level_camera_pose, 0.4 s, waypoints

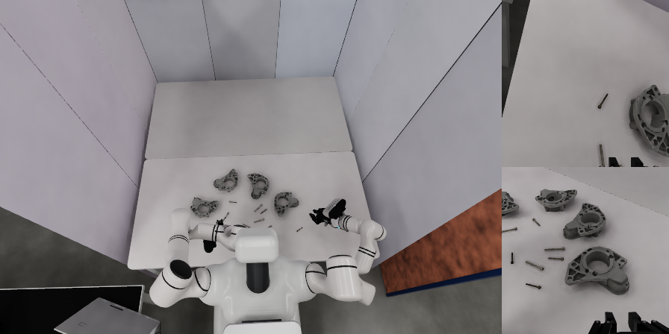R 276 1242 440, -48 74 46, 72 4 69, 20. L -164 1274 379, -34 87 35, -10 -40 91, 20. Camera 1386, -1 88 48, 100 1 0
R569810360452574546572504569020 L459818345466587535490460591020

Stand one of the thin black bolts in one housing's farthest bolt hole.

L456825340445577532543493590020
